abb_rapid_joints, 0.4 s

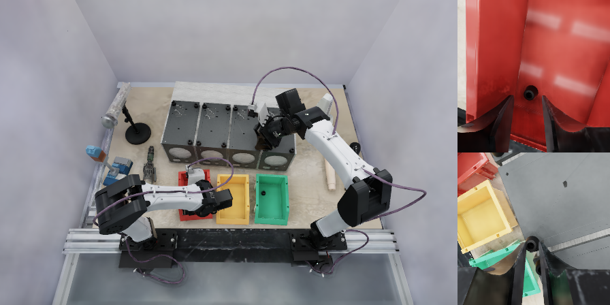R joints 22 89 81 -53 -33 -29, 296 -90 207, 16 66 -73, 89 -42 -18, 16. L joints -69 89 44 -59 -36 -84, 126 165 37, 46 37 -80, 25 -93 -28, 31. Camera -143 22 970, 47 -1 -88, 0 -100 1
T_ROB_R: MoveAbsJ [22.4,89.0,81.1,-52.9,-32.8,-29.3], vmax, fine, tool0;
T_ROB_R: g_MoveTo 16.2;
T_ROB_L: MoveAbsJ [-69.0,89.2,44.4,-58.6,-35.5,-83.9], vmax, fine, tool0;
T_ROB_L: g_MoveTo 31.2;

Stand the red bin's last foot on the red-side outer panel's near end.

T_ROB_R: MoveAbsJ [22.6,88.5,80.2,-51.9,-32.3,-29.0], vmax, fine, tool0;
T_ROB_R: g_MoveTo 11.3;
T_ROB_L: MoveAbsJ [-69.2,89.4,41.9,-54.2,-35.6,-83.5], vmax, fine, tool0;
T_ROB_L: g_MoveTo 31.8;
